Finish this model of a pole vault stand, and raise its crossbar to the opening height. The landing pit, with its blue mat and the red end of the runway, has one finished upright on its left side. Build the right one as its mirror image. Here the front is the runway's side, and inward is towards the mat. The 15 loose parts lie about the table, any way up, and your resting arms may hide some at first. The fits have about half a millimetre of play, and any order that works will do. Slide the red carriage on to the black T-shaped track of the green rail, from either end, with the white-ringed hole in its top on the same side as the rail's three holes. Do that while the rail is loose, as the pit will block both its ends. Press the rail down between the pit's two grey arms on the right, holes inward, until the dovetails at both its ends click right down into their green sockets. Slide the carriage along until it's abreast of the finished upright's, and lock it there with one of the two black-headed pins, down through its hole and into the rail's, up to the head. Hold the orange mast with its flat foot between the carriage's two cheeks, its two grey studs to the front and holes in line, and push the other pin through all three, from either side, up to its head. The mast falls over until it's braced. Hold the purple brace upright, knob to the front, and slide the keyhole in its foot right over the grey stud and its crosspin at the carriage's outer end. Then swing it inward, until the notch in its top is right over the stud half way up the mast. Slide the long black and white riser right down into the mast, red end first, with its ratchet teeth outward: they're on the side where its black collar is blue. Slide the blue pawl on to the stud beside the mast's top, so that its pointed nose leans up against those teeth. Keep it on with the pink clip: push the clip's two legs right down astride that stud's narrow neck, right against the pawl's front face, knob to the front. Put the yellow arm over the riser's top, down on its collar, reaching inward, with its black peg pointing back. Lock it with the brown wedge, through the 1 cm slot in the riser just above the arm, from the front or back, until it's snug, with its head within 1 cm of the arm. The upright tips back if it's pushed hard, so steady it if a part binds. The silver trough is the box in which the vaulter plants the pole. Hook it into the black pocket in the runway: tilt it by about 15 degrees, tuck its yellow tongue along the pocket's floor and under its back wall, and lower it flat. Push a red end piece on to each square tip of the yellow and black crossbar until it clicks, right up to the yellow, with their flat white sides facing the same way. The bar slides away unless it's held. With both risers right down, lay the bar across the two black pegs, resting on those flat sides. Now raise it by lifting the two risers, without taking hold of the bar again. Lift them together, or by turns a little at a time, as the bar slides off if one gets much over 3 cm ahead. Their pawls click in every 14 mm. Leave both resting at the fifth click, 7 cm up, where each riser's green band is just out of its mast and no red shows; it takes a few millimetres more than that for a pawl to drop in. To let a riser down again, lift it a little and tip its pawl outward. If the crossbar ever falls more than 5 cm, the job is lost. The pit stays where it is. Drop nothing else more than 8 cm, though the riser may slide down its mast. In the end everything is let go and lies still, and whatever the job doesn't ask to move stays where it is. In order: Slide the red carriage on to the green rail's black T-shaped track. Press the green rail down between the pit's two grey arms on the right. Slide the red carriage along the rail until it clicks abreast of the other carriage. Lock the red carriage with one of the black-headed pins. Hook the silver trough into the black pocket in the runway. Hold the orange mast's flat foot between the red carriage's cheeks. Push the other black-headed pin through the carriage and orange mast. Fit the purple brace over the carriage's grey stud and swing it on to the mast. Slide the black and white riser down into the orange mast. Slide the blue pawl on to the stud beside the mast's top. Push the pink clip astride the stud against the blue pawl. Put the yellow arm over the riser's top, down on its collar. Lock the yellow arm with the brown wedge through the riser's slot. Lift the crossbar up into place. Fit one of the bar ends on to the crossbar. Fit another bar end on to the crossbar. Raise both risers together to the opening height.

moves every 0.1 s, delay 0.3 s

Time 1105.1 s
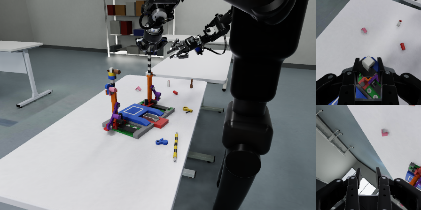C524 R514571585412543479454435560031e611502576 L489554513485570570598500521030e514475418

L500506499
L500507499
L500506499
L500507500
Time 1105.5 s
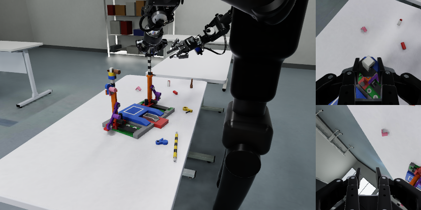C524 R514571585412543479454435560031e611502576 L489556513485570570598500521030e513476419

L500508500
L500506500
L500506499
L500507499
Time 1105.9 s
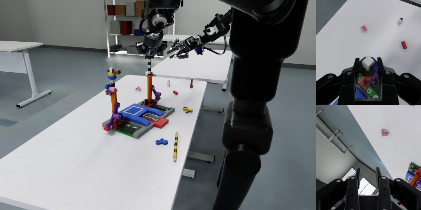C524 R514571585412543479454435560031e611502576 L489559513485570570598500521030e513477419

L500506500
L500506500
L500507500
L500506499
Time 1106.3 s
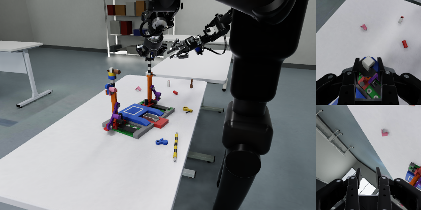C524 R514571585412543479454435560031e611502576 L489561513485570570598500521030e512479420

L500506499
L500507500
L500506500
L500506500
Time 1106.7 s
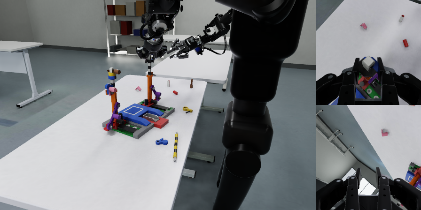C524 R514571585412543479454435560031e611502576 L489563513485570570598500521030e512480420

L500507500
L500505499e497507497
L500502499e497505496
hold
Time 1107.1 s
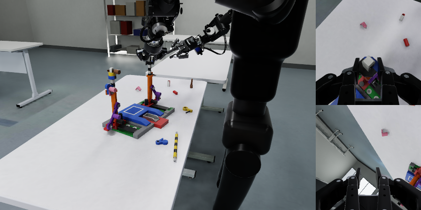C524 R514571585412543479454435560031e611502576 L489566513485570570598500521030e512482420

hold
hold
L499501500
L500502500
